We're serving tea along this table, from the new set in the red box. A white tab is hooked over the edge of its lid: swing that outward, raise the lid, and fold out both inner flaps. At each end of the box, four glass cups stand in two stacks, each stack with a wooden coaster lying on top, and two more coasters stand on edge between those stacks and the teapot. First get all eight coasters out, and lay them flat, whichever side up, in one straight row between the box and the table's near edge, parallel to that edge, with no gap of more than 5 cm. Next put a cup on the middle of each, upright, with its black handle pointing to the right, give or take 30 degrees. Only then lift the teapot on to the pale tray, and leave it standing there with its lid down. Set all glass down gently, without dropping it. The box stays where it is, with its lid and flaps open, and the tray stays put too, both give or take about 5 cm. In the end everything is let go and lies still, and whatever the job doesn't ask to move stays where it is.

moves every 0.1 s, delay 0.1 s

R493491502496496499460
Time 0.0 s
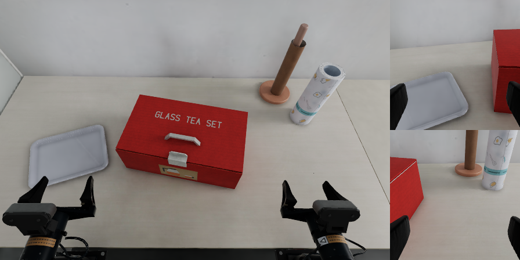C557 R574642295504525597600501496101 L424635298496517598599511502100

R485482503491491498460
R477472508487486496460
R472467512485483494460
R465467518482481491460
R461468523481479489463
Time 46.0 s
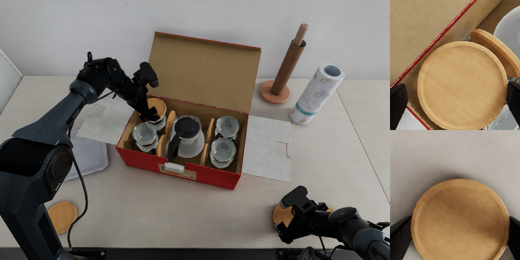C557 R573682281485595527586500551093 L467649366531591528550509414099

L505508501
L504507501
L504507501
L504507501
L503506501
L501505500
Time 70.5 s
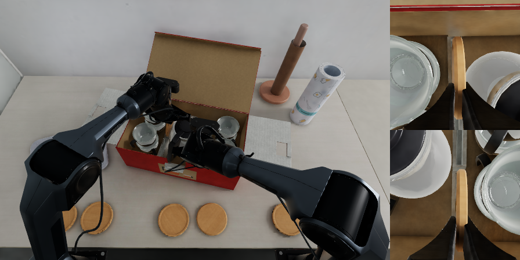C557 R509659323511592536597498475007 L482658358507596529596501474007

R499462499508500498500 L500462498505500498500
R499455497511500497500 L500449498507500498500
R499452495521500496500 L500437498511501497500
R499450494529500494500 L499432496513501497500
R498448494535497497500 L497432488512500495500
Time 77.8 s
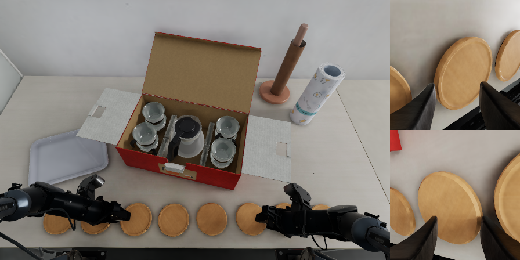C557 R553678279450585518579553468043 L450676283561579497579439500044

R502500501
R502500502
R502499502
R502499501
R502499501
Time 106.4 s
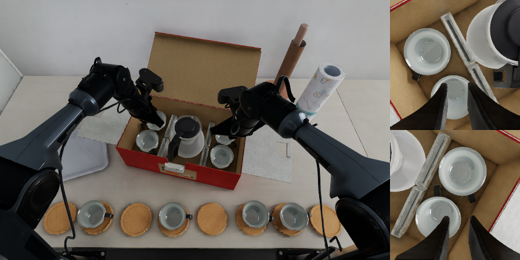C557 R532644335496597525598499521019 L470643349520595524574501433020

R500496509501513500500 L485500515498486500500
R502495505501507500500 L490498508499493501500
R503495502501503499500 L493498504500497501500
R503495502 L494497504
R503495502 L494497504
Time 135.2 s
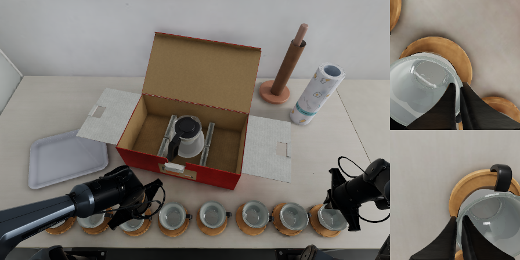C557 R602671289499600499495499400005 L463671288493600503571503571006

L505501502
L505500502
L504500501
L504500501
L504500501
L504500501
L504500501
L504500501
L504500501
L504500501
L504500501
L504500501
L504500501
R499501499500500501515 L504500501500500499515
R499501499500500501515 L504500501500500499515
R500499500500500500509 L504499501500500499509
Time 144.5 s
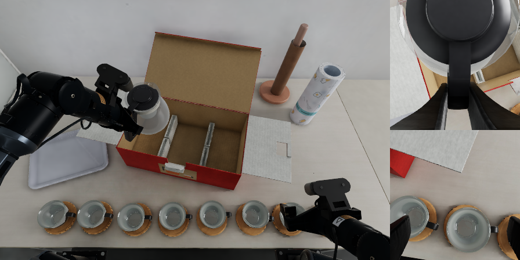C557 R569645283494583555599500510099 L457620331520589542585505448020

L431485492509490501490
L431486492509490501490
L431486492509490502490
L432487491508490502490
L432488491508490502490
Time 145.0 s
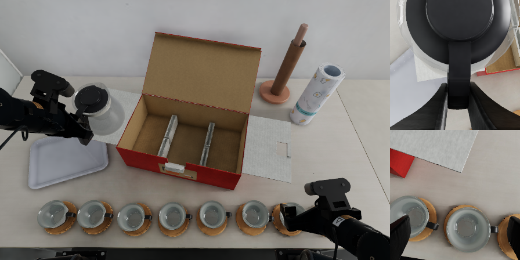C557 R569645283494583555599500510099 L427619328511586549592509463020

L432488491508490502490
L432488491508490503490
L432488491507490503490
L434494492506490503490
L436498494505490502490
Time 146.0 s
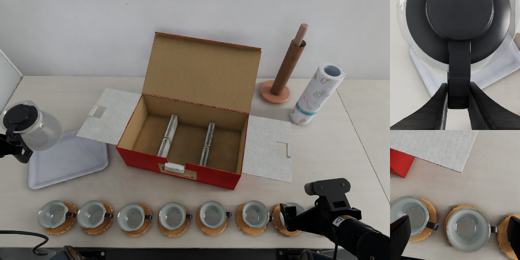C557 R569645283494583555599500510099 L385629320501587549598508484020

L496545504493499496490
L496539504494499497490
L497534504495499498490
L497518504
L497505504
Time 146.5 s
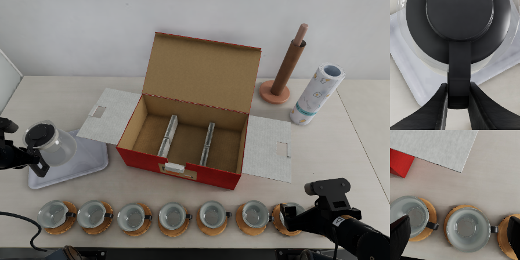C557 R569645283494583555599500510099 L385651320509593537599496484020

L496496504
L496494504502500502490
L497495503
L498495503
L498496502
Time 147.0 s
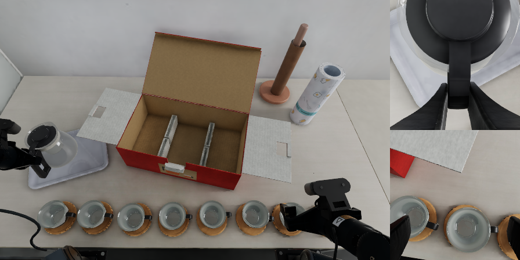C557 R569645283494583555599500510099 L385652320509593536599497484020

L499497501
L499498501
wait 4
L499506503
L498513507
L498515507
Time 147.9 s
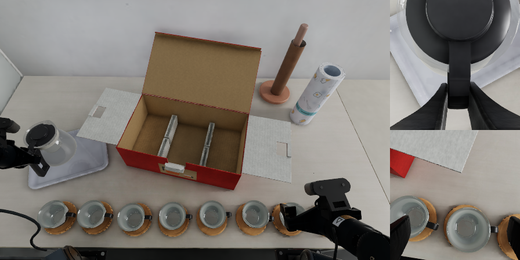C557 R569645283494583555599500510099 L384652321508592537599498484020

L499517505
L501516502
L503515500
L504514499
L504514499
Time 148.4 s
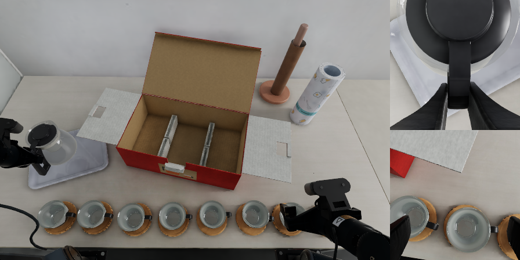C557 R569645283494583555599500510099 L383655323506592538599500484020

L504511499
L504509499
L504507499
L504507499
L504507498499499497490
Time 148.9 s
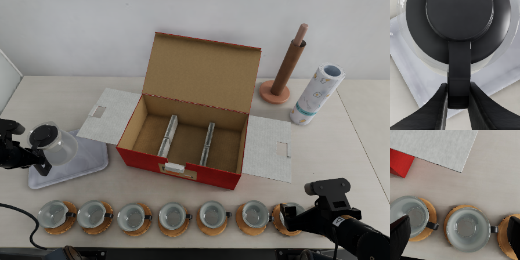C557 R569645283494583555599500510099 L383657323506592538599500484020

L503506498
L502504499
hold
hold
hold
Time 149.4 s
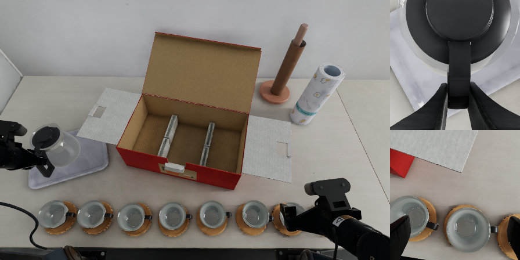C557 R569645283494583555599500510099 L384659323508592538599498484020

hold
L499500500500500500526
L499500499500500500526
L500500499500500500520
hold
L501501498
L500501498
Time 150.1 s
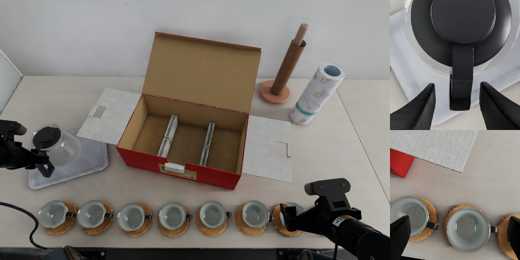C557 R569645283494583555599500510099 L384658324508592539599498485044

L500501498
L500492495
L500483492
L499475490
L500472488
L500474487
L500477488
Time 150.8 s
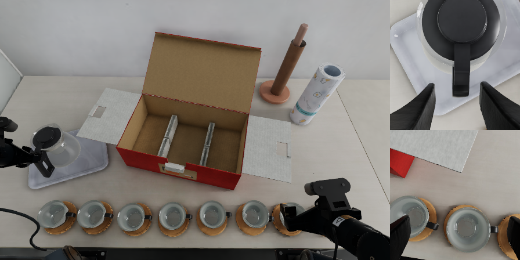C557 R569645283494583555599500510099 L383650322507591540599500484044

L520480487498500499540
L540481487499500500540
L560483480499500500540
L573486474500500500522
L575492463500500499509
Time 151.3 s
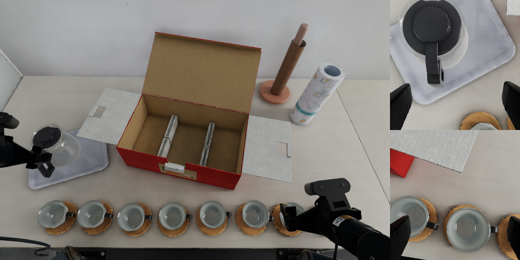C557 R569645283494583555599500510099 L395640317505591542599503483095

L573496456502500499500
L564504450503499498500
L557510448504499498500
L544517449504499497500
L534521452504498496500
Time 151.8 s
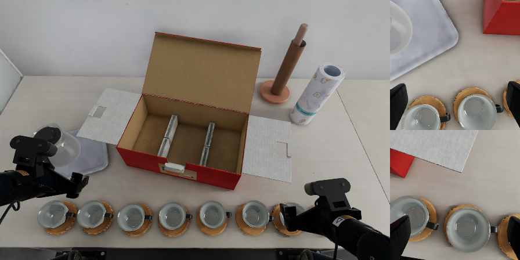C557 R569645283494583555599500510099 L423637299505587549598504482099

L523522460504498495500
L515521467503498495500
L508515480501499497500
L504509489
L501505496
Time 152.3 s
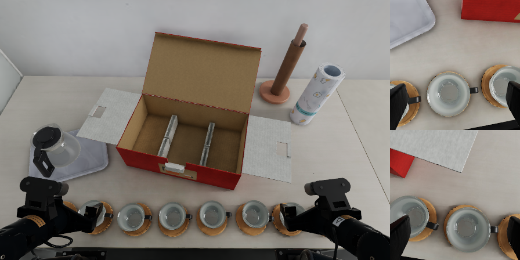C557 R569645283494583555599500510099 L432643285509582556598501482099

L499505497
L499505497
L499505498
L499504498
L500502499
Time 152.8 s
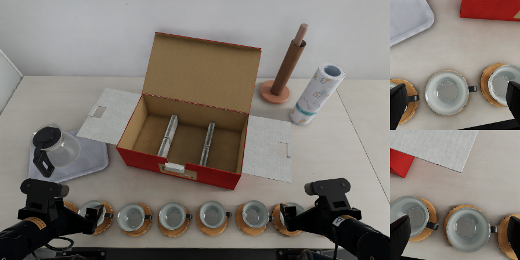C557 R569645283494583555599500510099 L432644284509583556598501483099

hold
hold
hold
hold
hold
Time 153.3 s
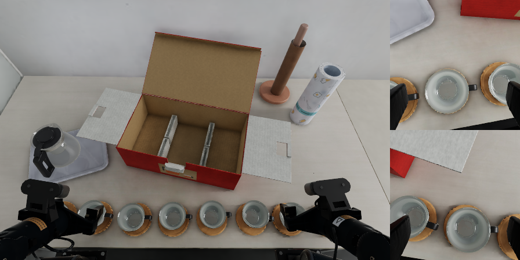C557 R569645283494583555599500510099 L432644284509583555599501483099

hold
hold
hold
hold
hold
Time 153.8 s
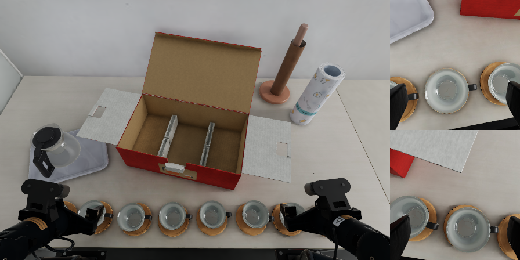C557 R569645283494583555599500510099 L432644284509583555599500483099

hold
hold
hold
hold
hold
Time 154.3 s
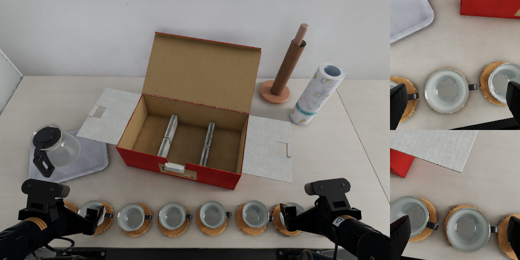C557 R569645283494583555599500510099 L432644284509583554599500483099

hold
hold
hold
hold
hold
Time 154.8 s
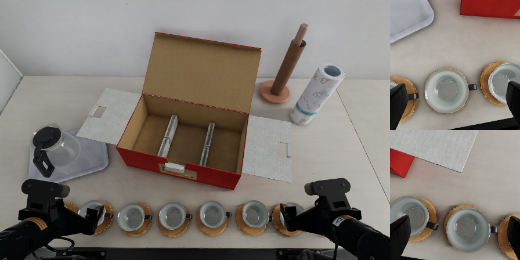C557 R569645283494583555599500510099 L432644284509583554599500483099

done
